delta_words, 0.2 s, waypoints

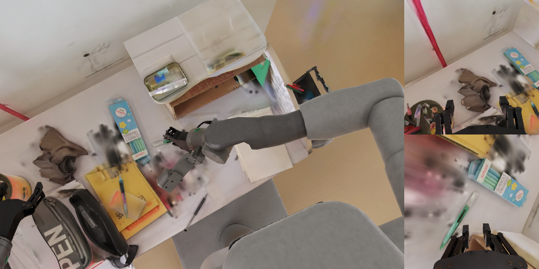R -83 983 175, -49 85 17, -73 -51 45, 23. L -410 838 39, -2 59 81, 100 1 1, 72. Camera 1058, 0 98 19, 100 0 0

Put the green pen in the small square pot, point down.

R left 18 down 10 away 1 tipnear 6 cw 7 tipright 1 open 1
